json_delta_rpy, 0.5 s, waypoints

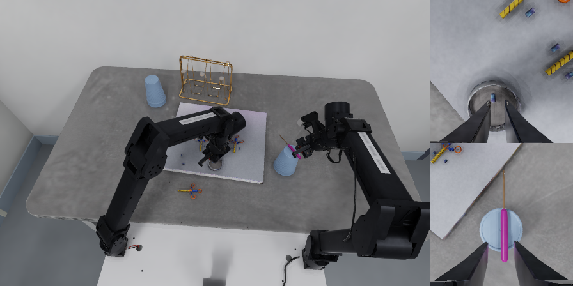R 311 -264 166, 39 25 -89, 54 -84 0, 23. L 316 15 46, 4 7 -100, 77 -64 -1, 12. Camera -166 2 853, 57 2 -82, 6 -100 2

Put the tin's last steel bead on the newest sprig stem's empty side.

{"right": {"position": {"x": 0.0, "y": 0.2, "z": -0.3}, "rotation": {"roll": -0.1, "pitch": 0.0, "yaw": 0.6}, "grip": 0.27}, "left": {"position": {"x": -2.9, "y": 4.2, "z": 4.8}, "rotation": {"roll": 0.8, "pitch": -0.5, "yaw": 3.6}}}
